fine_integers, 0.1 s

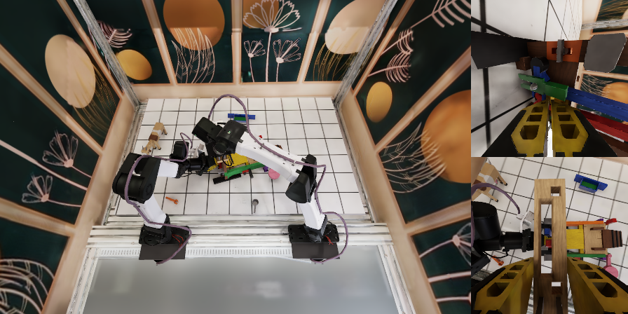R 279 72 234, 48 15 -87, 28 -96 -1, 42. L 306 101 58, 26 -85 -45, 13 -43 89, 0. Camera -182 3 951, 51 1 -86, -1 -100 -1
27934,7206,23353,-29287,-4081,-7810,4187,30571,10075,5832,20220,2987,1821,0

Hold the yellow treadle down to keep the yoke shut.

28013,7212,22891,-29429,-4125,-7699,0,30546,10085,5811,20221,2988,1819,0
